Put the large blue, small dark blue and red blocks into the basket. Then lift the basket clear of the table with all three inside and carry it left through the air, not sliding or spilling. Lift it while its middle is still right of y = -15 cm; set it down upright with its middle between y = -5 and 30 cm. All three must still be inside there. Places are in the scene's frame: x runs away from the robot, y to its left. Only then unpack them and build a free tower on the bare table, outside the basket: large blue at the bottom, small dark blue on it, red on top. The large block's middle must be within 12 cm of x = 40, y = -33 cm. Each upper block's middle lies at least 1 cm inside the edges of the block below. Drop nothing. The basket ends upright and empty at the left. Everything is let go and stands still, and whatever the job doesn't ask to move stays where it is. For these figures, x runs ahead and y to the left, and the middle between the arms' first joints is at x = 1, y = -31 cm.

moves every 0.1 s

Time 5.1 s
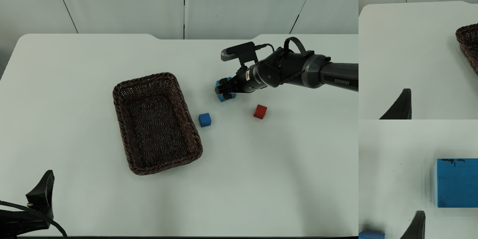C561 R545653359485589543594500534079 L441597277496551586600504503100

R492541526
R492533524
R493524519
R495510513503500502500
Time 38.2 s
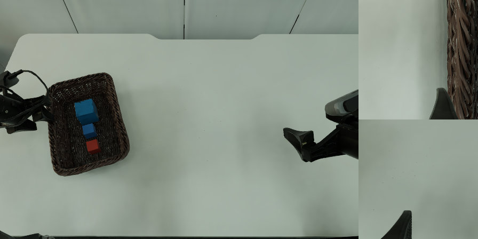C561 R568613309467566567590501543099 L415645328523594525591470528048

L518482509499499514512
L533494517499499516512
L545504525500499517516
L550510529501498519512
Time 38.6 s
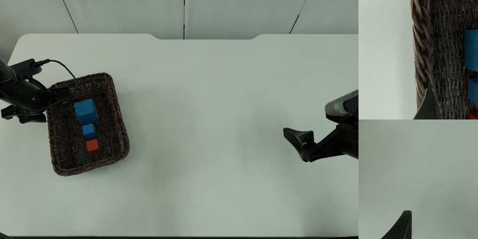C561 R568613309467566567590501543099 L427643334508597521595486528067

L544511527502498516511
L536510524502498514507
L520505517503499508500
L508502511503499504500
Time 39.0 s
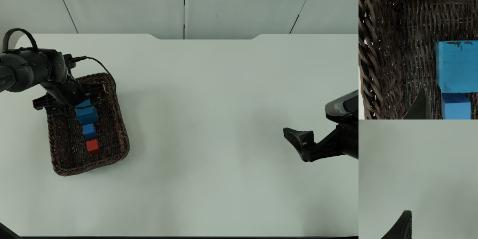C561 R568613309467566567590501543099 L438646339494598520596500529076

L502500507503500502500
L501500506
L501499506
L501500506
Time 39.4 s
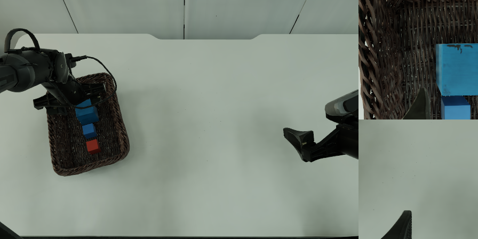C561 R568613309467566567590501543099 L438646340493598521595500530076

L502500504
L502500503
hold
hold
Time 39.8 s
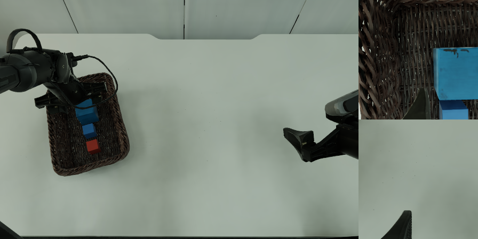C561 R568613309467566567590501543099 L438646341493597523596500529076

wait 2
L499510502
L498520505500498500500
L497528507
L497532506
